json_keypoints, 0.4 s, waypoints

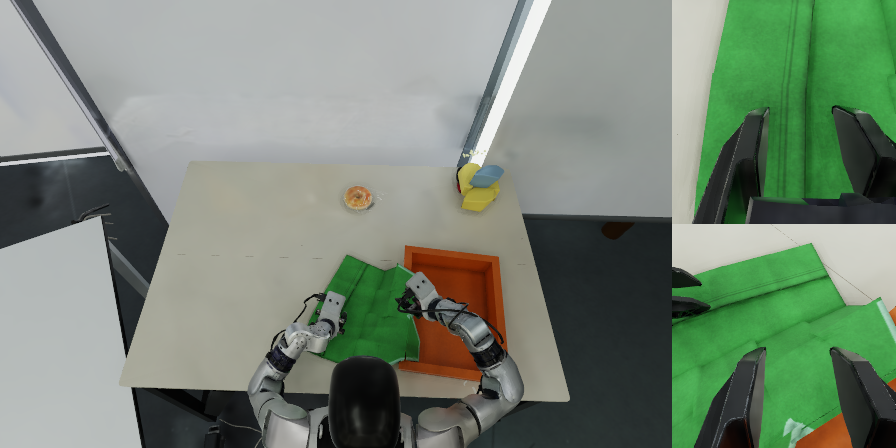R 338 -109 161, 54 57 -62, 72 -70 -1, 36. L 330 62 44, 68 -26 -69, -34 -94 1, 36. Camera -82 47 1122, 55 2 -84, 5 -100 0
{"right": {"points": [272.9, -176.5, 236.1, 317.7, -89.0, 161.8, 358.1, -128.2, 161.2]}, "left": {"points": [249.4, 92.4, 127.4, 320.8, 35.2, 44.7, 340.1, 88.2, 44.0]}}

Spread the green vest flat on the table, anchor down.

{"right": {"points": [272.7, -176.4, 236.0, 317.6, -89.0, 161.7, 357.7, -128.0, 161.1]}, "left": {"points": [253.8, 83.6, 100.7, 326.1, 29.4, 16.9, 343.7, 82.3, 16.5]}}
